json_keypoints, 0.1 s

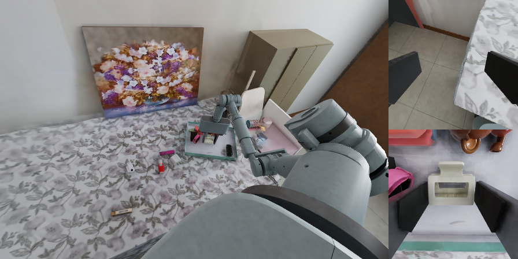R 414 -689 27, 0 1 -100, -76 -65 0, 62. L 526 399 109, 69 0 -73, 0 -100 0, 88. Base. Head -48 52. Camera 106 -43 862, 37 -56 -74, -72 -67 15
{"right": {"points": [414.5, -689.9, 147.2, 445.2, -662.4, 27.3, 383.2, -715.4, 27.1]}, "left": {"points": [443.7, 399.0, 196.2, 525.9, 345.2, 108.7, 526.2, 453.2, 109.1]}, "base": [0.0, 0.0, 0.000], "head": [-0.837, 0.906]}

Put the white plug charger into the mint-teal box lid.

{"right": {"points": [414.6, -687.9, 155.3, 444.7, -660.8, 35.4, 384.0, -713.3, 35.2]}, "left": {"points": [443.6, 399.2, 196.1, 525.9, 345.7, 108.8, 526.1, 452.7, 109.0]}, "head": [-0.836, 0.906]}
